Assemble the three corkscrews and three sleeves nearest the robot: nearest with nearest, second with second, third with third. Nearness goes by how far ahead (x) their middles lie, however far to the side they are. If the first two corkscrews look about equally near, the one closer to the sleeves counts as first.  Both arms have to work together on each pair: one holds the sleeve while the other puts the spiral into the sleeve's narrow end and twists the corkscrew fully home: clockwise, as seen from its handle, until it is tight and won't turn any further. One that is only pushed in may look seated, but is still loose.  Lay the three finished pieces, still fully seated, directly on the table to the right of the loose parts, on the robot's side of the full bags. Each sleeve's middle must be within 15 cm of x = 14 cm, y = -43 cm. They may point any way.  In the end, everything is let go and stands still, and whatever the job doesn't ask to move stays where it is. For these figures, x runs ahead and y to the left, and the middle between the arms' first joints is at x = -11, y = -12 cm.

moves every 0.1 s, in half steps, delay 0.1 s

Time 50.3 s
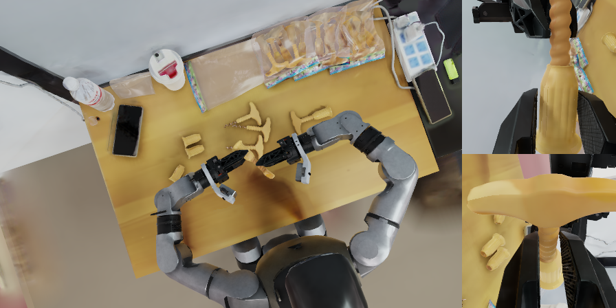C587 R517692252411525461467407515012e591668251 L512696260587502550513595473024e468689198

R498494500476510527490 L505488495527496480490e527546498
R498496498476508527490 L505490495527496480490e528546500
R498498500476510527490 L505488495527496480490
R496498499474510526490 L503490496527494480490
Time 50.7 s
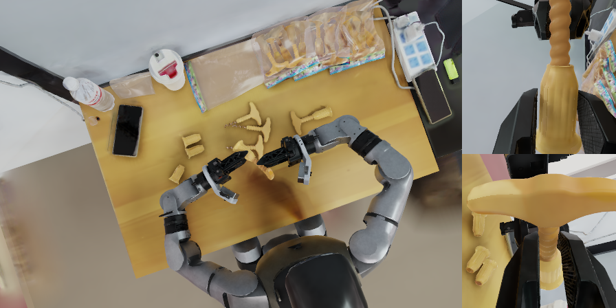C587 R517691253406500466487407534012e592676249 L512695261582480553529595491024e473697197

R498502498474510524490 L505494493525496479490
R501502496474508524490 L505494491525496479490
R501504496476508525490 L505494491525496481490
R501504496474508524490 L505494493525496479490
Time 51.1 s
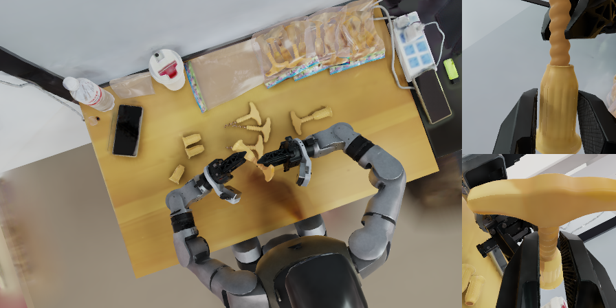C587 R517690253406479474505414550012e591684247 L512694261576462554541591506024e478702198

R501504496474510524490 L505494493525496479490
R501506496474510524490e494552475 L505496493525496479490
R501506496474510524490e492552473 L505496495525496479490
R500504498474510524490 L505494497525494479490
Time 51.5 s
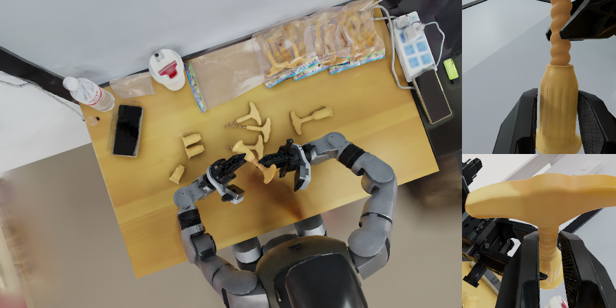C587 R517690253409461484521424562012e590690244 L512694260569448551550584519024e481705199

R500504498486506512490 L507496497516498486490
R501504496493502505490 L507494495509500493490
R501504496 L507496495505502497490
R501504496 L507494497
